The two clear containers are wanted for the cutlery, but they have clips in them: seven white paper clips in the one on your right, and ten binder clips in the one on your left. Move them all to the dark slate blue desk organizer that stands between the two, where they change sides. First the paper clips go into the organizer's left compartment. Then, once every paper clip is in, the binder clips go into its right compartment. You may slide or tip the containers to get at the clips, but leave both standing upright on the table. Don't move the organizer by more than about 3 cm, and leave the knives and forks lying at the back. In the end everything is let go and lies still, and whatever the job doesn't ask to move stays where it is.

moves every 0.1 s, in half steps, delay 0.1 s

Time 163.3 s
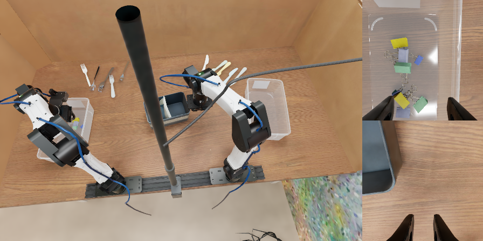C563 R516711368501599511599498512020 L365709358502596527600498502049

R581480496509498504500 L448502500480498501500
R555480497509496504500 L461502498487498502500
R542480499507496505500 L474502498493500504500
R539482498507496505500 L484500495
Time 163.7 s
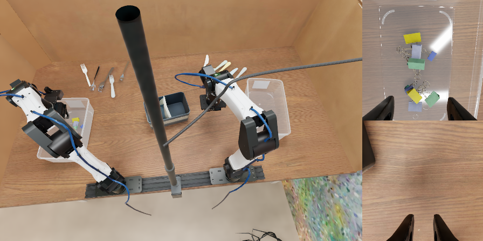C563 R528710367501599513600497510020 L359710359502598518600498504049

R541484497507498505500 L487500496
R532482497507498505500 L489502497
R525482496508498507500 L491504496
R521484498506498508500 L492502497
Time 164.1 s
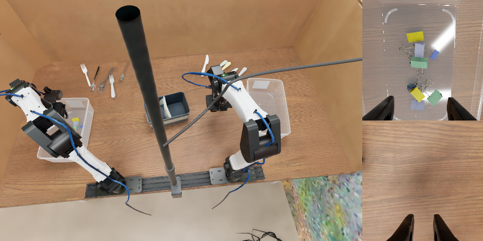C563 R534710367502599514600497509020 L358710358501599517600499503049

R519484497505498506500 L495500498
R517484498505498506500
R516484496507498505500
R516482496507498505500
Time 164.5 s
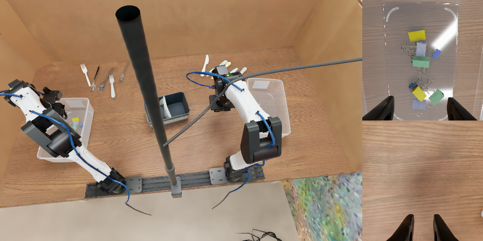C563 R538710367501599514600497509020 L357710358501599517600499503049

R511482499507498505500
R504484500505498506500
R502484499505498506500
R502486499505500506500
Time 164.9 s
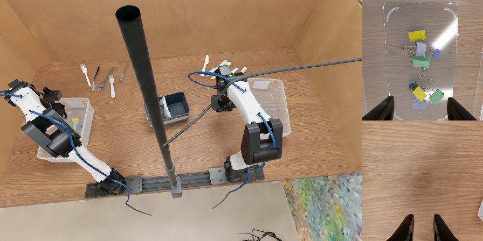C563 R539710367502599514600497509020 L357710358501599517600499503049

R502486499505500506500
R502484499505500506500
R500486500505500504500
R498492501
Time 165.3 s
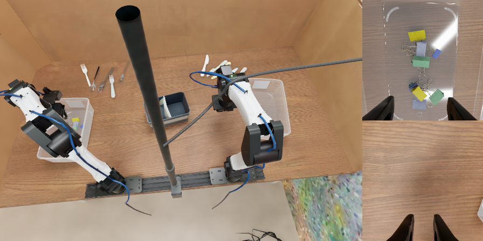C563 R540709367500599516600499509020 L357710358501599516600499503049

R498496501
hold
hold
hold
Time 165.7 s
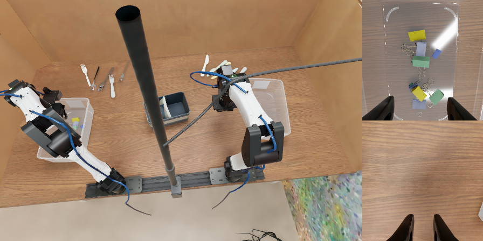C563 R539708367499599516600500509020 L357710358501599516600499503049

L498530505490500498500
L497558511481500498500
L497580513474500498500
L501560511480500501500
L501544515487500505500
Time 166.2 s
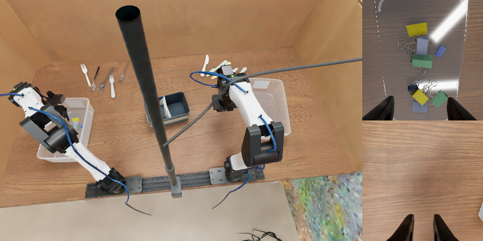C563 R539708367499599516600500509020 L356719357504600506600496503049

L499534516492498506500
L500542513491498505500
L505544511492498502500
L508538507492500502500
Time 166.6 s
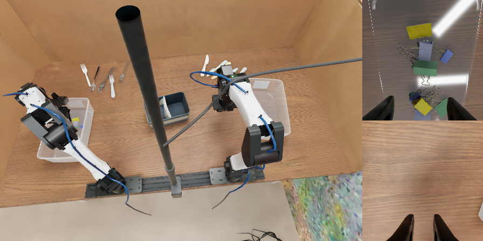C563 R539708367499599516600500509020 L354725359502600502600498503049

L512534505494500501500
L513532504493500499500
L516534501492500497500
L516532501492500497500
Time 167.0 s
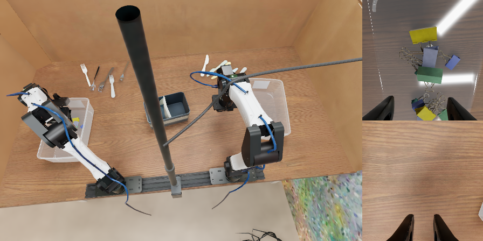C563 R539709367499599516600500509020 L353728360501600501600499503049

L516528501
L515528503
L517526502
L520526499
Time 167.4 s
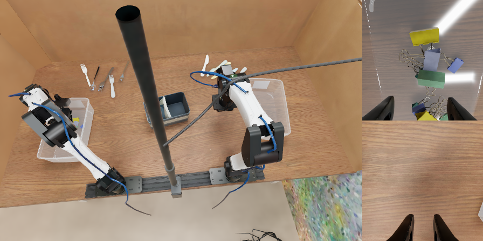C563 R539708367499599516600500509020 L353730360501600499600499503049

L521522496
L520520499
L520518499
L515514499
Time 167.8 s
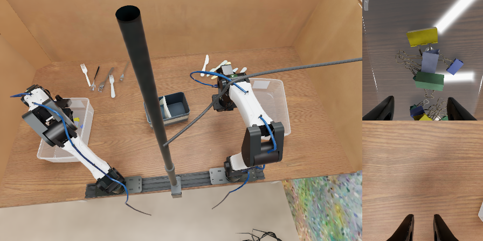C563 R539708367499599516600500509020 L354732360501600498600499503049

L508508498
L502504499
hold
hold
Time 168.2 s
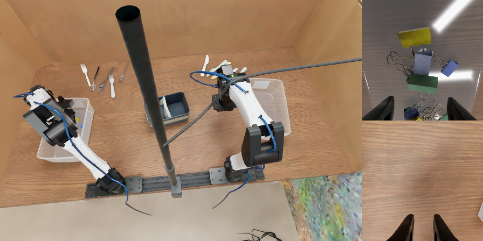C563 R539708367499599517600500509020 L356733360502600497600498503049

hold
L504526503500514500500
L505552504500528500500
L507554501499526498500
L507542496496520497500
